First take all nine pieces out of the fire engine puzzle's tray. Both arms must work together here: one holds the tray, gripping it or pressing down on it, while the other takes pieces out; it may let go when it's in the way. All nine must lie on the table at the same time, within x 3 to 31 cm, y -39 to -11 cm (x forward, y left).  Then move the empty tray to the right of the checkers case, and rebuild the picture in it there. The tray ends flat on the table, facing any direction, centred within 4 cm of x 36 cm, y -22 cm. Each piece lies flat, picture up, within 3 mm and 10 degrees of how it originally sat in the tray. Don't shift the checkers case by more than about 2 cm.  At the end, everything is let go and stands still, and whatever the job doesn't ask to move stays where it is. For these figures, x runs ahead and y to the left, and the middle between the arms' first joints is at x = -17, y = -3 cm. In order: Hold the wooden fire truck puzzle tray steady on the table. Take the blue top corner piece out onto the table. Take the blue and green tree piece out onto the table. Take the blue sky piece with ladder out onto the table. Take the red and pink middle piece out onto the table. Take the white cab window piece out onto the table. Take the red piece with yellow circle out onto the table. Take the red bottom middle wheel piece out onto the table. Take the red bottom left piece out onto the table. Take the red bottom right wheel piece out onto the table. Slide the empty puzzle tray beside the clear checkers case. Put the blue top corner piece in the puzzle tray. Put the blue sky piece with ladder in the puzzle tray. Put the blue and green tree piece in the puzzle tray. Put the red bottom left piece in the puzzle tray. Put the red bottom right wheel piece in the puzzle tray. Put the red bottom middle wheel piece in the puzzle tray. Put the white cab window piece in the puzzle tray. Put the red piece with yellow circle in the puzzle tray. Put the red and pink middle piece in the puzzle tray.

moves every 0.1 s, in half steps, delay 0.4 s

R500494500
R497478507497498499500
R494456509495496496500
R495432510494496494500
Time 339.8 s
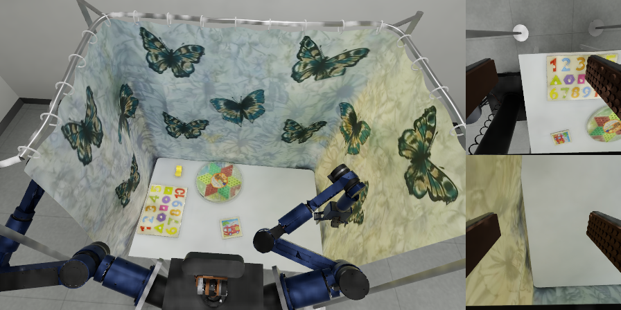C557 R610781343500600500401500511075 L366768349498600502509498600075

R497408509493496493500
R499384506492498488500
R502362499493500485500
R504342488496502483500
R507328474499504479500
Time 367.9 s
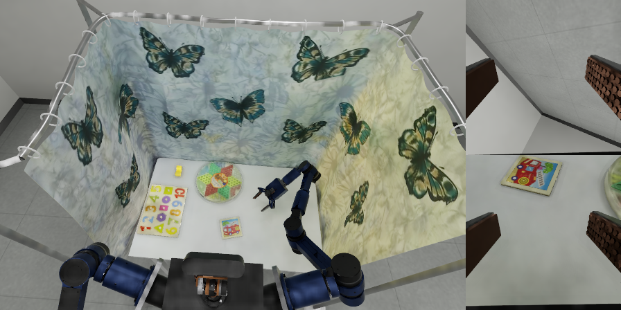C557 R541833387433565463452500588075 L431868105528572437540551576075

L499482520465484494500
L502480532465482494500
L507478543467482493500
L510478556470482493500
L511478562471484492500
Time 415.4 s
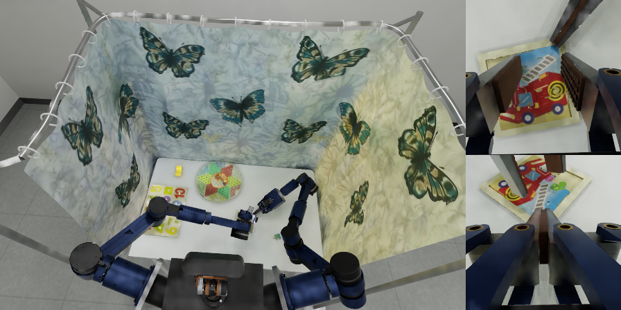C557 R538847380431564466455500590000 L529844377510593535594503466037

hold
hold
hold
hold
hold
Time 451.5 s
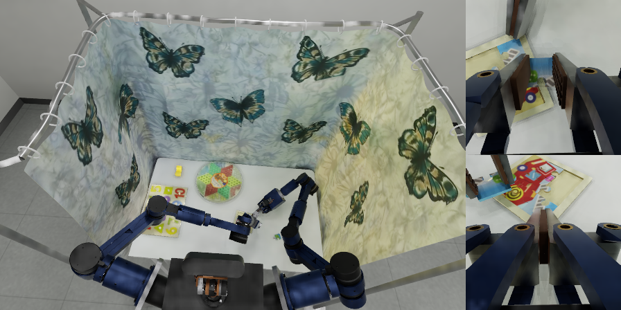C557 R538847380431564466456499590000 L541841365524592530580499439021

hold
hold
hold
hold
hold
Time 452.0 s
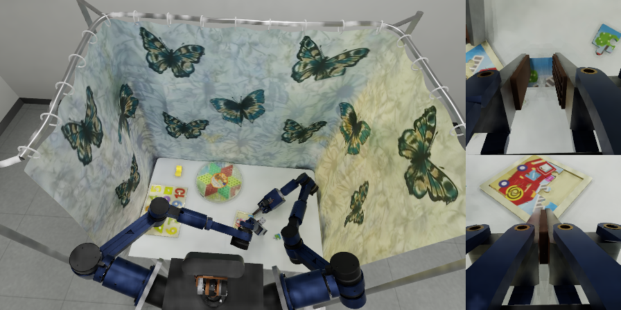C557 R538847380431564466456499590000 L547840359529592528572499430021

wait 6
L506502494500504500500
L520504483500514500500
L538508466500524500500
L552510452499534498500
L562512441501540497500
L565510439502540496500
L561508437504538495500
L554504444504534495500
L541502457502526496500
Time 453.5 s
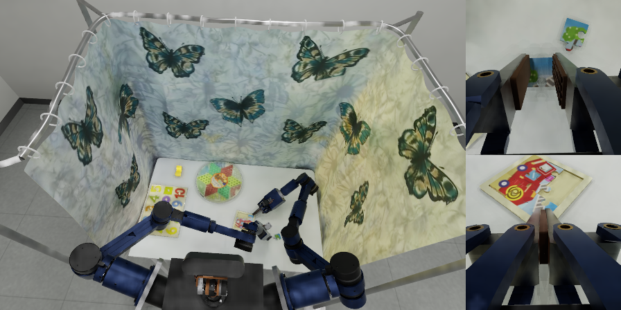C557 R538847380431564466456499590000 L556842352535591521555499416021

L525500472502514496500
L510500489
hold
hold
hold
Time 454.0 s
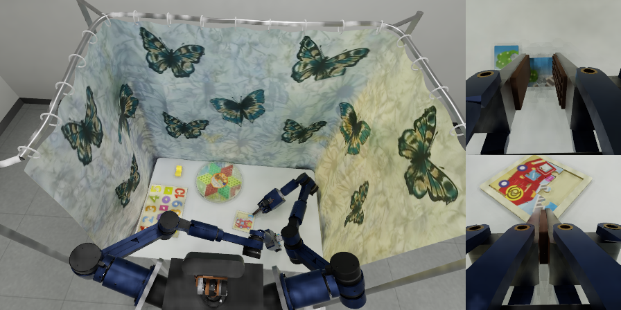C557 R538847380431564466456499590000 L569843339543589512527500404021

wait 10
L500508500
L500516500
L499518498
L499516498
L500510500
L500508500
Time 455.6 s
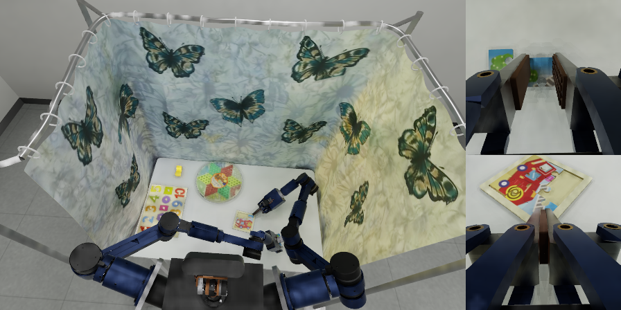C557 R538847380431564466456499590000 L570844338544589512526500404021

L500508500
L500506500500500500518
L500502500500500500518
L499500498500500500513
hold
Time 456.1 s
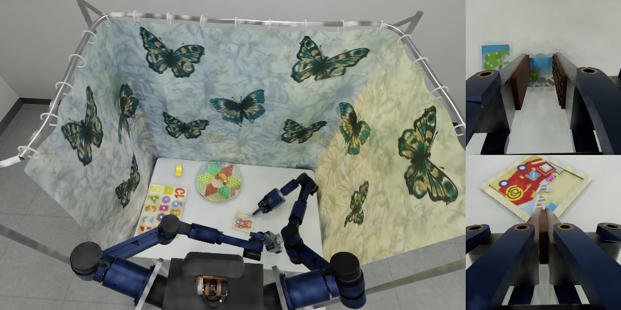C557 R538847380431564466456499590000 L570847338544589512526500404021

hold
hold
hold
L500494500
L500488500
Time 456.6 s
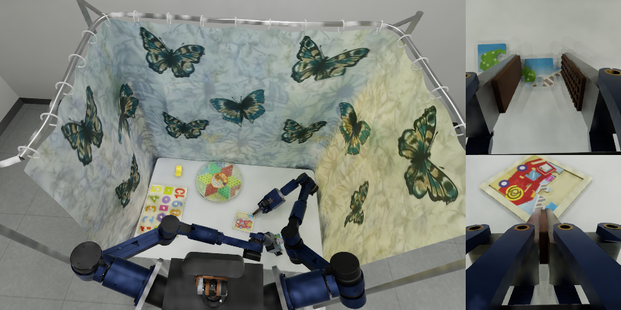C557 R538847380431564466456499590000 L570848337544589512526500403038

L501480502
L501474502
L501474502
L501486502
hold
hold
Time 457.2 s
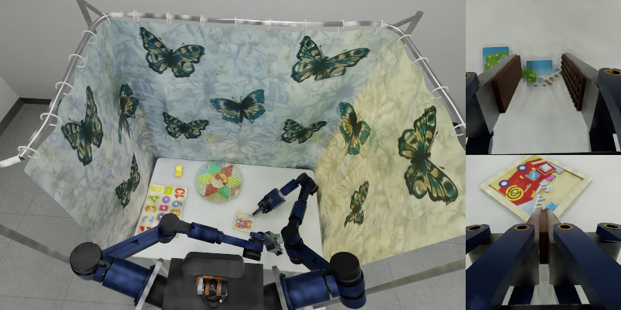C557 R538847380431564466456499590000 L570845337544589512526500403038

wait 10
L495500503498498501500
L482500516498488504500
L467496533497476507500
L454494544497468507500
L445490555499462506500
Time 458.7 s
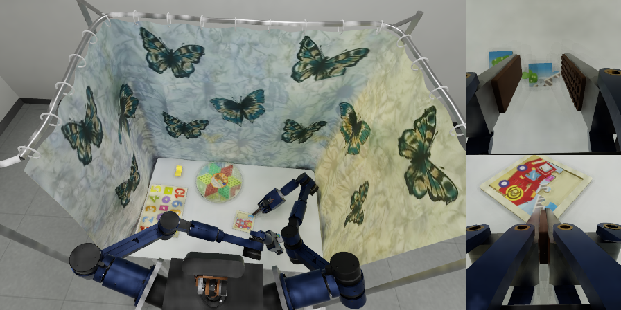C557 R538847380431564466456499590000 L570842337544589512526500403038

L441486557499460506500
L443484556499460503500
L447484551501464502500
L457486540501472502500
L476490525503484501500
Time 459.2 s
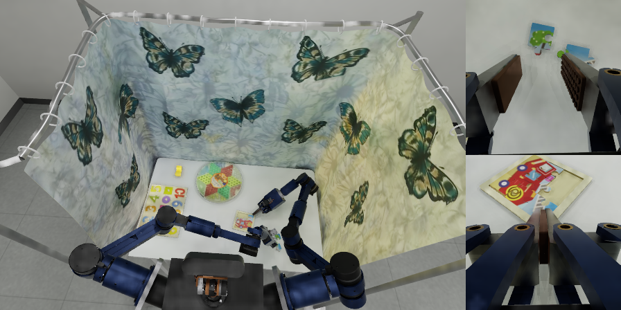C557 R538847380431564466456499590000 L559841347535592520552499415038

L492496510
hold
hold
hold
hold
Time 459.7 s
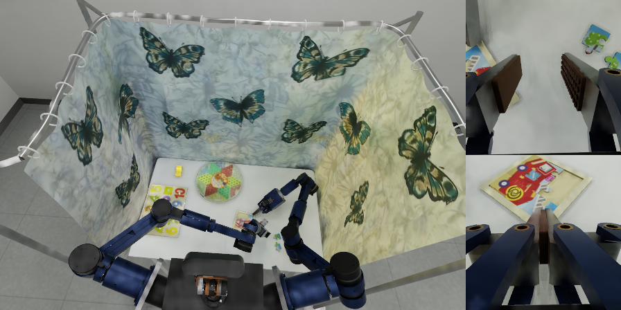C557 R538847380431564466456499590000 L549838357527592529572501430038

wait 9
L487504513498490501500
L458518546495468503500
L427530578494446506500
L406536587495434508500
L407532574498438508500
L435520547499460506500
L474508519501486502500
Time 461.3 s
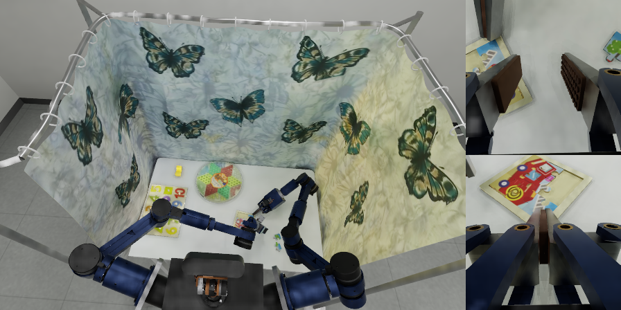C557 R538847380431564466456499590000 L542840364521593532582501443038

L496502505
hold
hold
hold
hold
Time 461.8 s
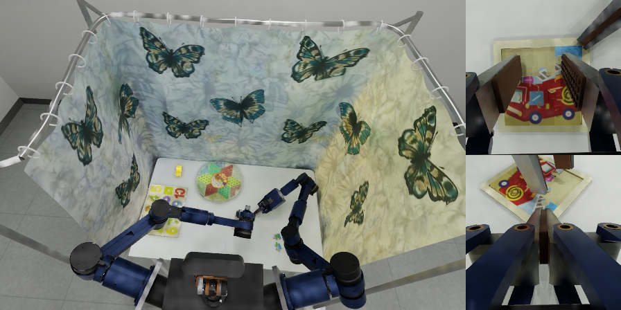C557 R538847380431564466456499590000 L527845377504594535597504477038

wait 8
L498502501
L499502503
L499504503
L499504503
L499504503
L499502503
L499502503
L500502504
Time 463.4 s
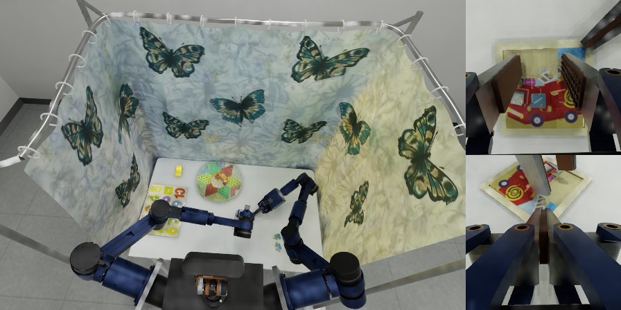C557 R538847380431564466456499590000 L526846378504594535597504477038

L501504502
L500504500
L499504498
hold
hold
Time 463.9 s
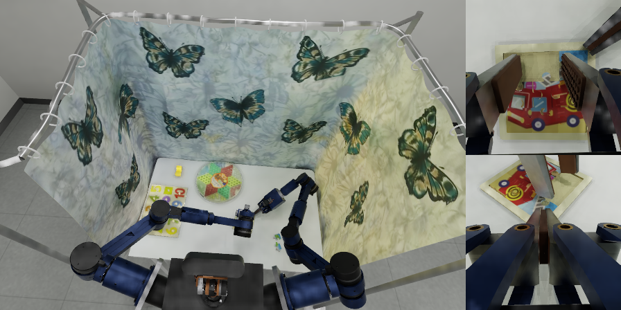C557 R538847380431564466456499590000 L526847379504594535597504477038

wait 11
L503506501
L506510501
L504506502
L500502507
L488500508
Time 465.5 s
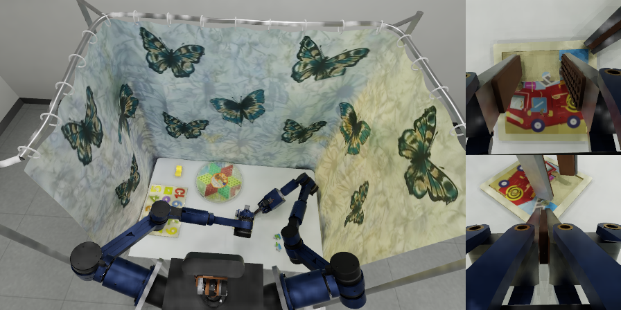C557 R538847380431564466456499590000 L526848379504594535597504477038

L477500505
L474500507
L474500507
L473500506
L473500506
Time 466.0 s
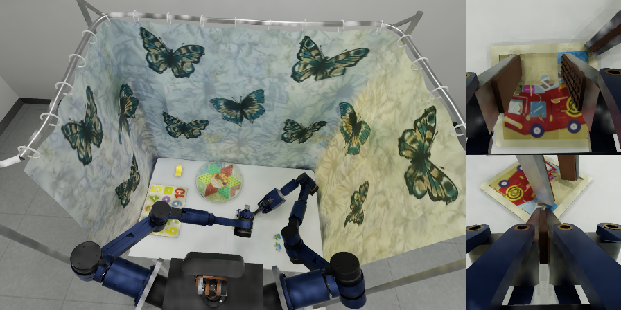C557 R538847380431564466456499590000 L526849380504594535597504477038

L474502507
L475502506
L483500504
L492496503
L498492501
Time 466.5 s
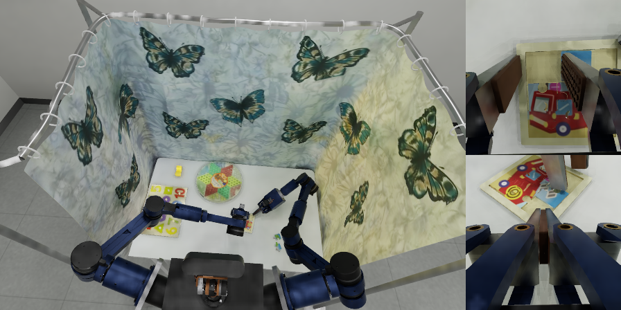C557 R538847380431564466456499590000 L519849381504594535597504477038

L507494500
L513496499499500498500
L516498495
L515498497
L512500497499500498500
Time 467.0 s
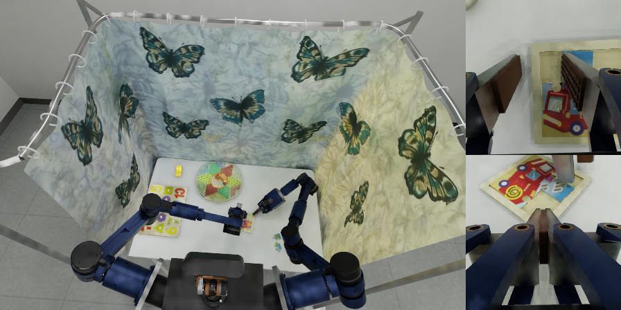C557 R538847380431564466456499590000 L516848382504594535597504477038

L511500498
L509498499501500497500
L511498498
L508500497
L506500498
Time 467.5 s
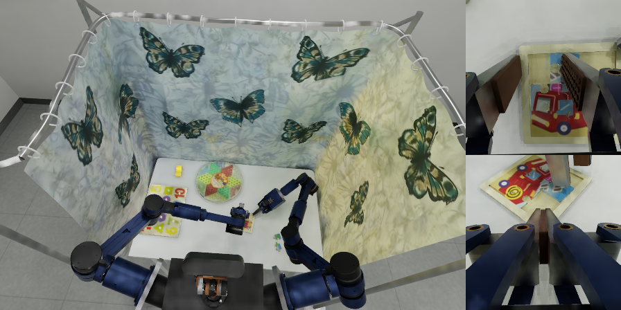C557 R538847380431564466456499590000 L519848381505594534597503477038

L506498498
L506498498499500498500
L506500498
L503500501
L504498500
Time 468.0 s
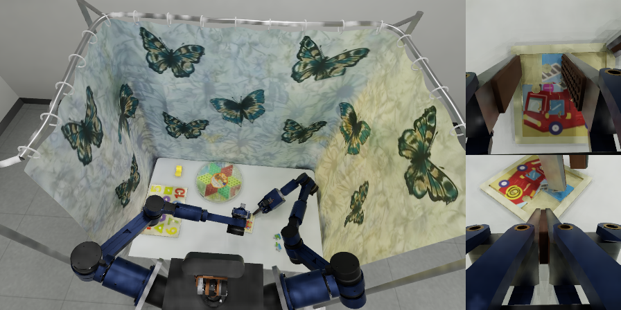C557 R538847380431564466456499590000 L522847381506594535597502477038

L504498500
L504500500
L504500500
L506500498499500498500
L504500500
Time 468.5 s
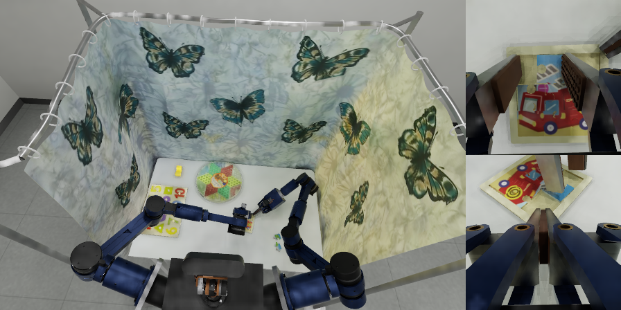C557 R538847380431564466456499590000 L523847380507594534597501477038

L501502502
L500504500
hold
hold
hold
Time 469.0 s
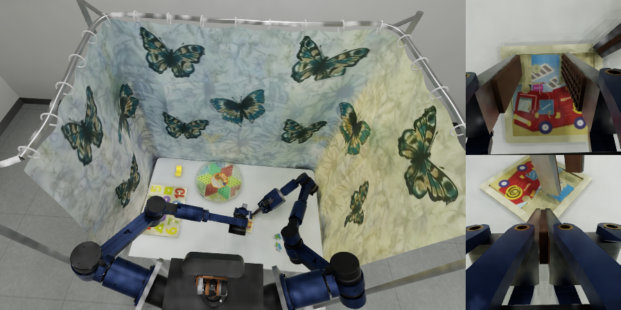C557 R538847380431564466456499590000 L524847380508594534597500477038

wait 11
L502502499500502500500
L503502498500504500500
L505502497500504500500
L503502498500504500500
L503500498500506500500
L503500498
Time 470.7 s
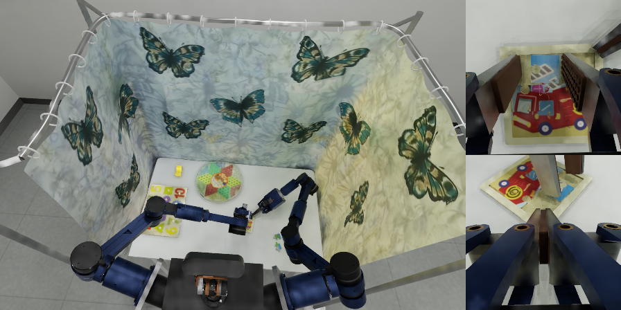C557 R538847380431564466456499590000 L524848380508594533597500476038

L503502501
L500504500
hold
L500502500500500500495
L500502500500500500495
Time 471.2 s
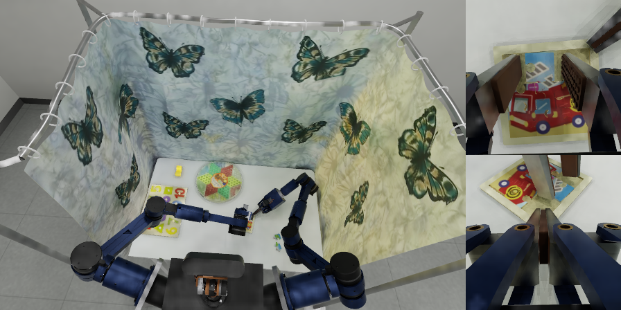C557 R538847380431564466456499590000 L525848379509594533596500473038

L500500500500500500495
L500500500500500500495
L500500500500500500495
L500500500500500500495
L500500500500500500495
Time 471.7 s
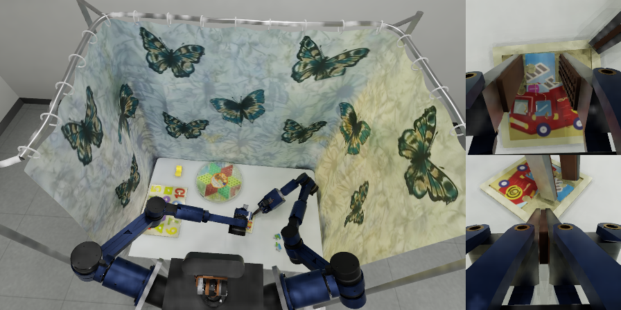C557 R538847380431564466456499590000 L525848379509594533596500473033

L500500500500500500495
hold
hold
hold
hold
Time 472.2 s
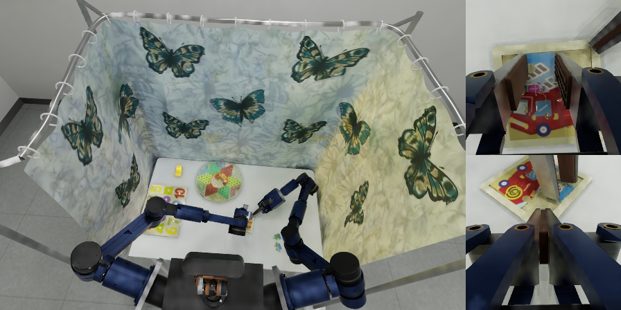C557 R538847380431564466456499590000 L525848379509594533596500473025

L500502500
L499504498
L500504500
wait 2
L500500500500500500495
L500500500500500500495
L500500500500500500495
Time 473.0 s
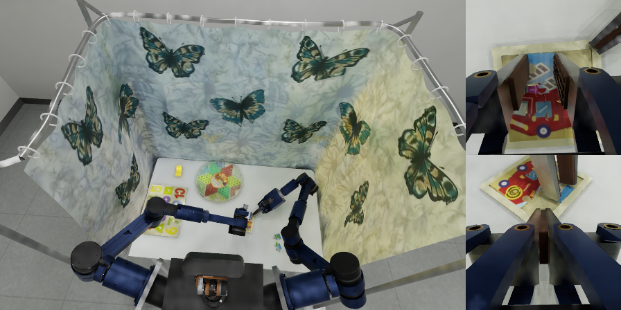C557 R538847380431564466456499590000 L525849380509594533596500473023

L500500500500500500495
L500500500500500500495
L500500500500500500495
L500500500500500500508
hold
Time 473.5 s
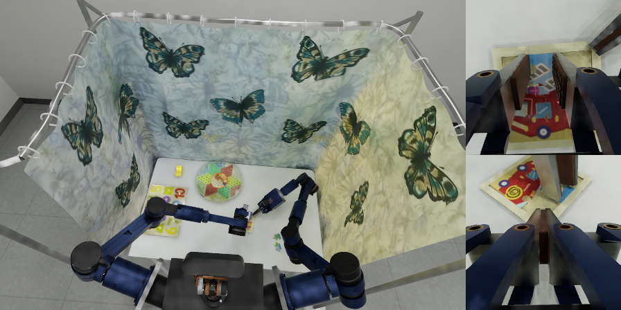C557 R538847380431564466456499590000 L525849380509594534596500473021

hold
hold
hold
hold
hold
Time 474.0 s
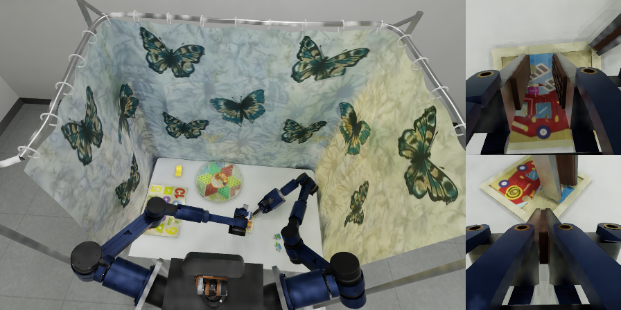C557 R538847380431564466456499590000 L525849380509594534596500473021

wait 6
L499496498
L499490498
L502480499
L501474502
L501472502
L501480502
L501492502
hold
hold
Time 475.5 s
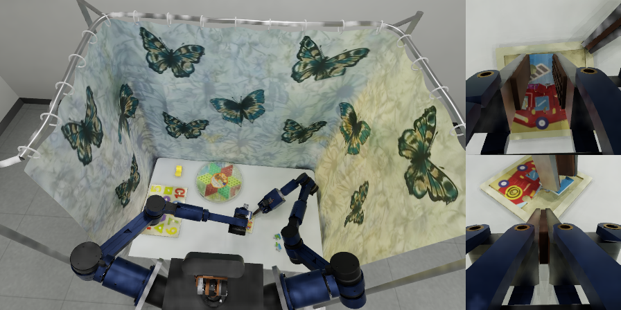C557 R538847380431564466456499590000 L526845379510594533596500472021

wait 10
L507498493500508500500
L529496479499524498500
L552494462501542497500
L566490451502552496500
L567488445504554495500
L556488450505546497500
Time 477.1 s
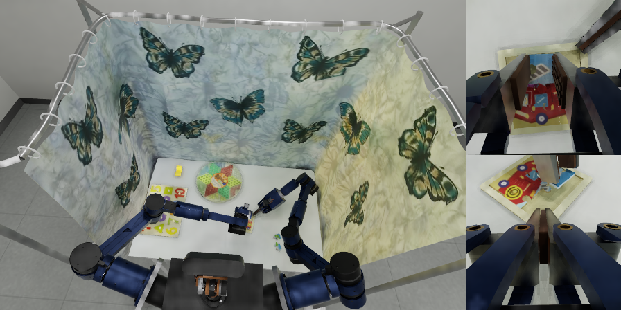C557 R538847380431564466456499590000 L527843378511594533595500467021

L533492467503530498500
L513496487502510499500
hold
hold
hold
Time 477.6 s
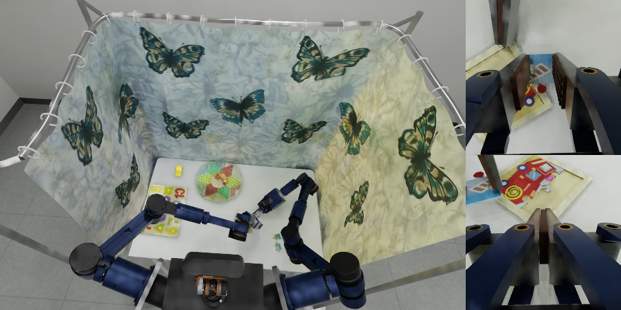C557 R538847380431564466456499590000 L542841366527592527572499431021

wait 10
L505502497498504501500
L516504487498514501500
L527508475500524500500
L538510466500532500500
L544512462499536498500
L548510460501538497500
L546506461502538496500
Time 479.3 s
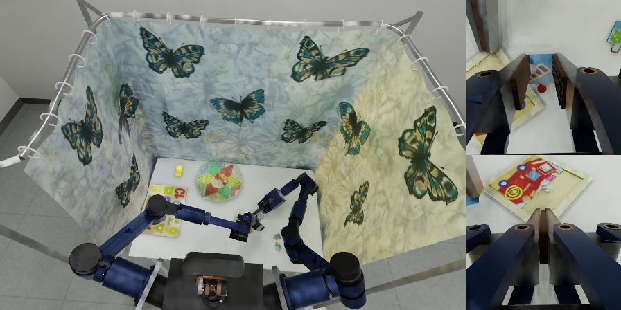C557 R538847380431564466456499590000 L545841364529592524565500424021

L543504463502532496500
L533504474502524496500
L520502483502516496500
L507500493
hold
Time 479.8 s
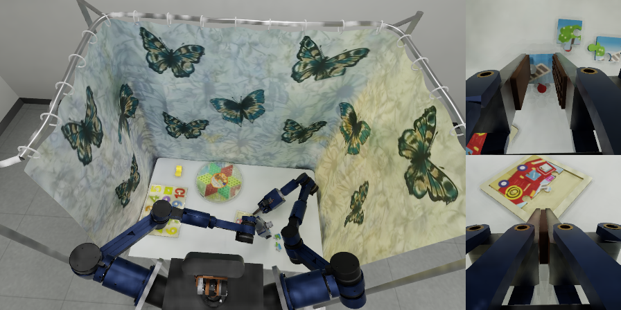C557 R538847380431564466456499590000 L557843354538592514535500406021

hold
hold
hold
hold
hold
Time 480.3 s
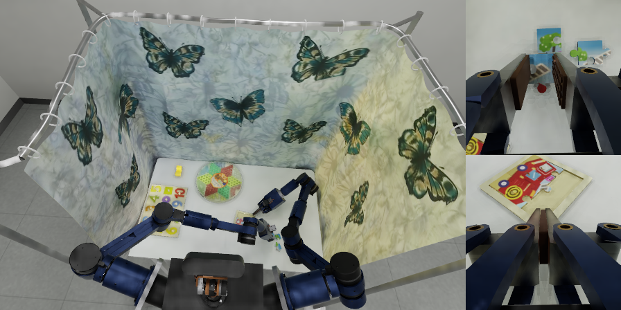C557 R538847380431564466456499590000 L561843351541591511526500403021

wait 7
L500508500
L500516500
L500518500
L500516500
L500512500
L500508500
L499508498
L500506500500498500518
L500502500500498500518
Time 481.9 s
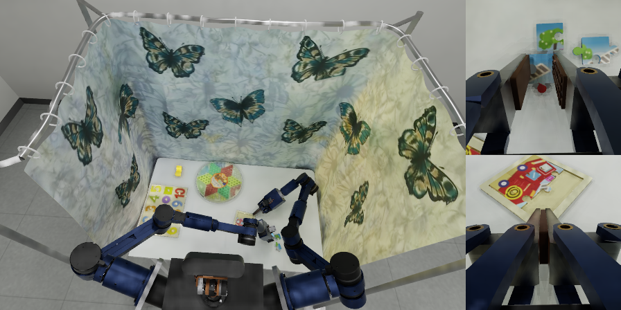C557 R538847380431564466456499590000 L561847351541591511526500403021

L500500500500500500513
hold
hold
hold
hold
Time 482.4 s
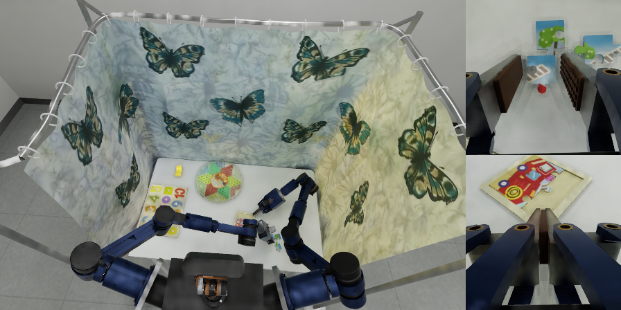C557 R538847380431564466456499590000 L561848351541591511526500403037

L498494501
L500488500
L501480502
L500474500
L498474501
L499486503
hold
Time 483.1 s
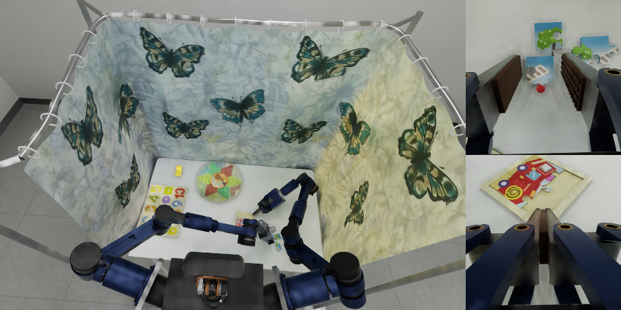C557 R538847380431564466456499590000 L561846350541591511526500403038

hold
hold
hold
hold
hold
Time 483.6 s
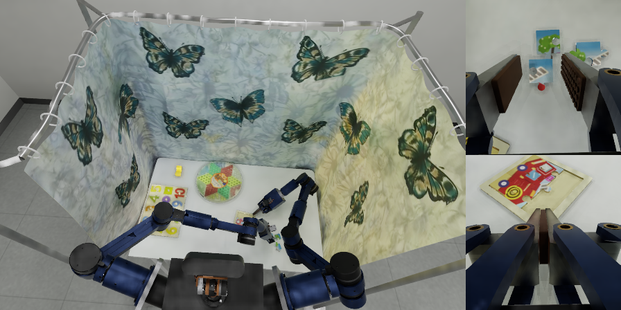C557 R538847380431564466456499590000 L561842350541591511526500403038

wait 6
L498502501498498501500
L489504505498492504500
L479506511498484504500
L469508515496478505500
L459510522495472508500
L452510526495466508500
L447510529495460508500
L442510532497456509500
L441508533498456508500
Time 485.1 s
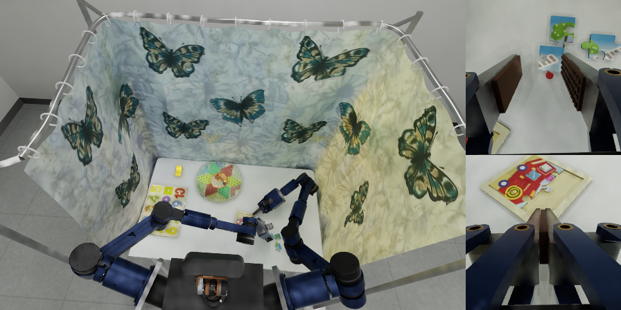C557 R538847380431564466456499590000 L556844353536592514539499408038

L440506532502456506500
L439502535503454505500
L441500533502456503500
L445498533504458502500
L450498530506462501500
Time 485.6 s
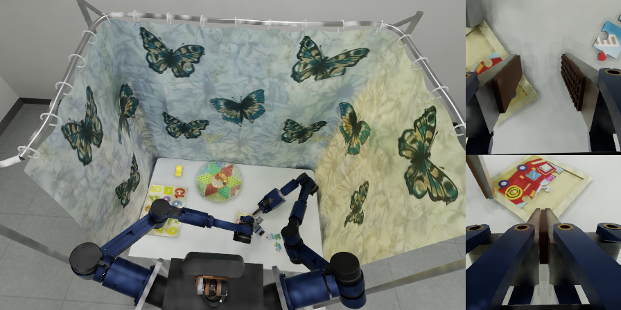C557 R538847380431564466456499590000 L541846361521595522572500431038

L457496525506468501500
L464496521504472500500
L474496515504480500500
L485498507503490501500
L495500503
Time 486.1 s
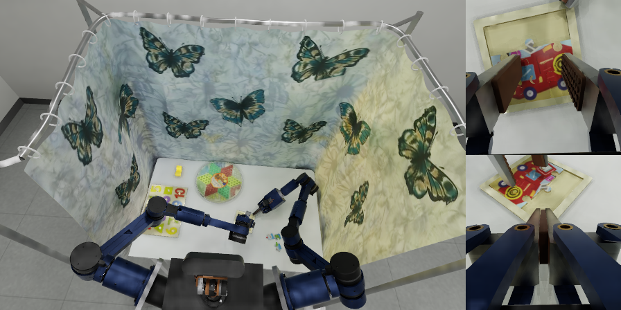C557 R538847380431564466456499590000 L526846370508595532593504465038

hold
hold
hold
hold
hold
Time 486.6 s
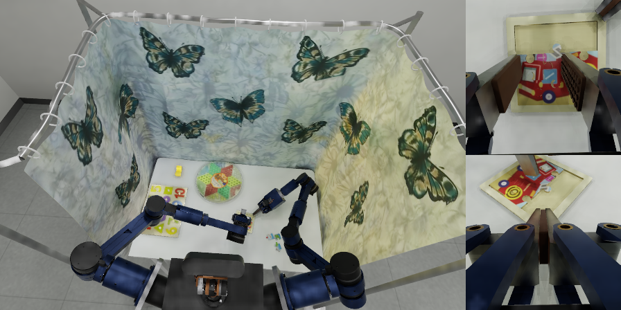C557 R538847380431564466456499590000 L521846372504594535597504477038

hold
L500508504
L501518509
L500516507
L500510500
L503504508
L504502517
L503500519
L502500518
L502500511
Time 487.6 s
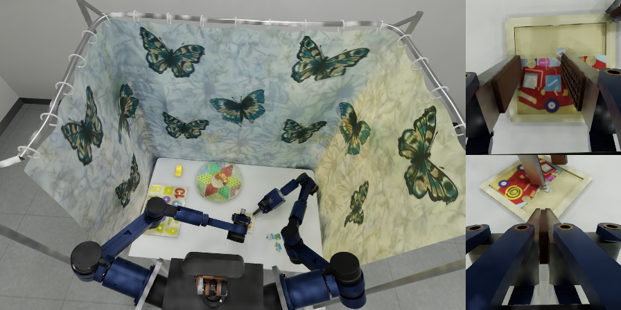C557 R538847380431564466456499590000 L521848374504594535597505477038

L502500511
L503500512
L503500512
L502496506
L499492503
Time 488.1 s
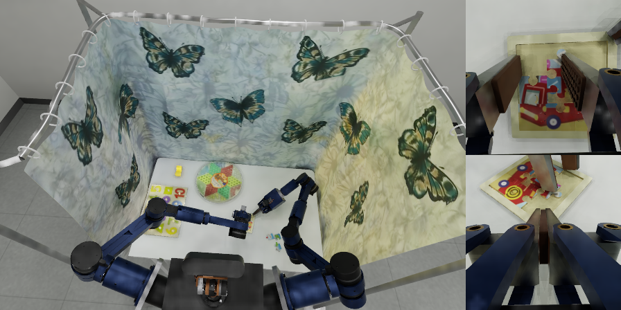C557 R538847380431564466456499590000 L522848378504594535597505477038

L504494500499498498500
L509496499
L509498499499500498500
L508498497
L506498498501500497500
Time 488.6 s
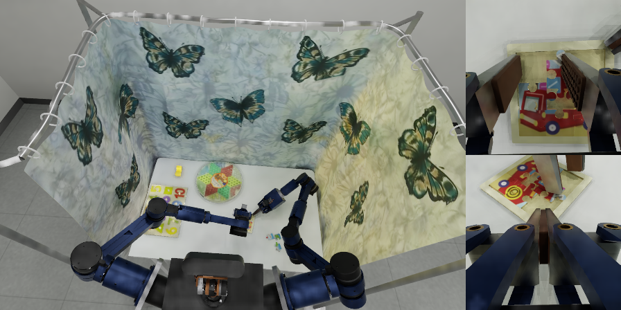C557 R538847380431564466456499590000 L522848380504594535597504477038

L506500498
L504500500
L504498500
L504498500499500498500
L506500498
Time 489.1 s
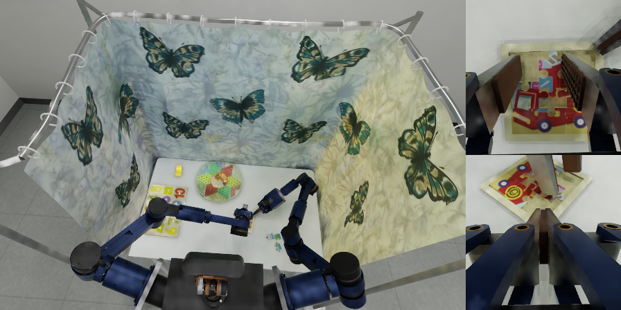C557 R538847380431564466456499590000 L524847379505594534597502478038

L506500498
L504498500499500498500
L504498500
L504500500
hold
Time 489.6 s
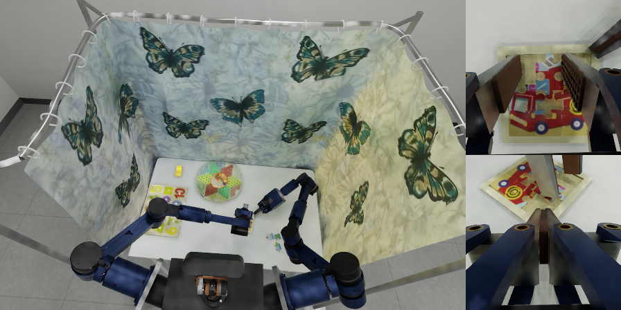C557 R538847380431564466456499590000 L525847380506594534598502478038

hold
L500502500
L500504500
hold
hold
